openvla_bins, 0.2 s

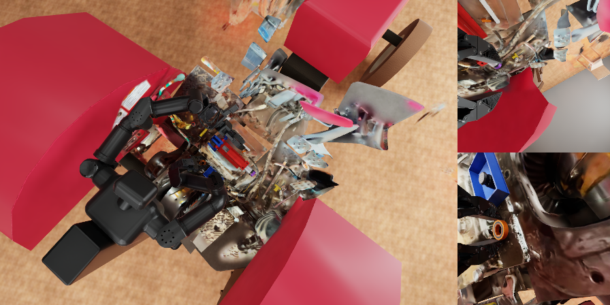R -164 66 1566, 47 -3 88, -33 -93 15, 38. L 74 -37 1260, 68 65 33, -5 49 -87, 57. Camera 1586, 0 -15 -99

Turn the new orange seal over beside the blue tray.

128 128 128 129 128 128 142 128 128 128 128 128 128 142
